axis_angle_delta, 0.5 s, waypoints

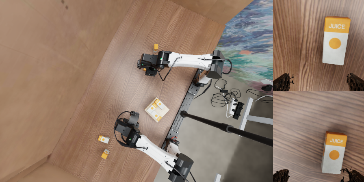R 381 -154 117, 20 7 -98, 34 -94 0, 61. L 339 242 109, 18 -3 -98, -98 -12 -18, 60. Camera 366 72 964, 3 -6 -100, -90 -44 0

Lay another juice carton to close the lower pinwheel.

right position: 1.5 -3.5 -1.6; rotation: -0.21 0.31 -0.93 8.6; gripper: 6.2
left position: -0.5 -0.2 -1.9; rotation: 0.59 0.36 -0.72 3.9; gripper: 6.1
